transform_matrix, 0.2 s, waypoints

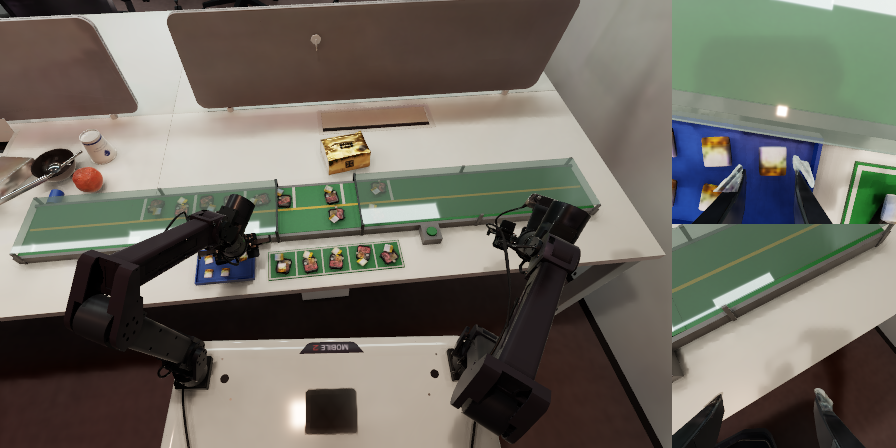R 225 -434 167, 57 -28 -77, -44 -90 0, 57. L 281 227 32, 29 6 -96, 22 -98 0, 34. Camera -166 0 866, 54 -2 -84, -3 -100 1
right matrix: 0.691 -0.440 0.573 0.225 -0.337 -0.898 -0.283 -0.434 0.639 0.002 -0.769 0.167; gripper: 0.057
left matrix: 0.933 0.217 0.285 0.281 0.208 -0.976 0.065 0.227 0.293 -0.001 -0.956 0.032; gripper: 0.034

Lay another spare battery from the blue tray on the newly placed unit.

right matrix: 0.692 -0.439 0.573 0.225 -0.337 -0.899 -0.281 -0.434 0.638 0.001 -0.770 0.167; gripper: 0.058
left matrix: 0.932 0.220 0.287 0.284 0.210 -0.976 0.065 0.227 0.294 -0.001 -0.956 0.026; gripper: 0.033
